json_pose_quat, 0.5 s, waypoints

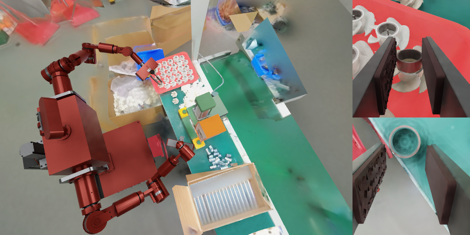R 475 -166 16, 10 14 -99, 82 -57 0, 29. L 505 313 44, 43 -75 -51, -86 -50 1, 19. Camera 376 -332 1241, 11 28 -95, 93 -37 0
{"right": {"position": [0.475, -0.166, 0.016], "rotation": [0.039, -0.883, -0.462, -0.076], "gripper": 0.029}, "left": {"position": [0.505, 0.313, 0.044], "rotation": [0.249, 0.754, -0.432, 0.428], "gripper": 0.019}}

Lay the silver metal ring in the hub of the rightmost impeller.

{"right": {"position": [0.474, -0.163, 0.017], "rotation": [0.041, -0.881, -0.465, -0.078], "gripper": 0.028}, "left": {"position": [0.503, 0.316, 0.041], "rotation": [0.303, 0.687, -0.398, 0.527], "gripper": 0.013}}
